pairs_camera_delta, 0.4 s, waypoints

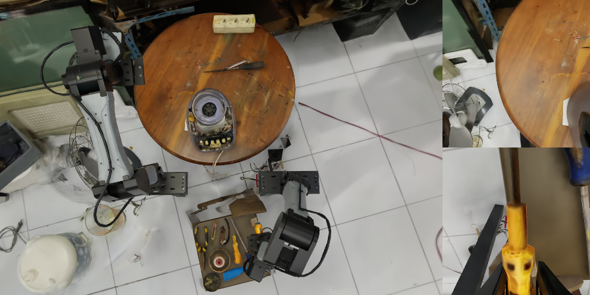R 149 350 1193, 4 12 99, -99 16 2, 24. L -269 -211 856, 0 -30 95, 100 -1 -1, 98. Camera 1104, 0 -19 -98

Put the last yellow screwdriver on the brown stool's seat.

R: position x=+4 y=+29 z=+15 rotation rx=-3.9 ry=-3.2 rz=-8.3 grip=-18 | L: position x=+0 y=-1 z=+0 rotation rx=+0.1 ry=-0.1 rz=+0.4 grip=-1
